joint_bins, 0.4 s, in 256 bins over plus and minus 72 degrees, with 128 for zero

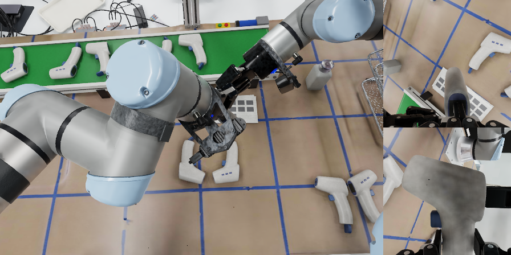R joints 89 -72 87 -63 -40 123, 481 -49 288, -41 78 -47, -31 36 88, 40. L joints -118 -90 -105 -51 79 119, 425 -60 319, 27 -36 -89, -44 78 -45, 1. Camera 178 -13 815, 40 4 -91, -3 -100 -5

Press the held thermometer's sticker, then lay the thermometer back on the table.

128 128 128 128 128 128 1 128 128 128 128 128 128 1
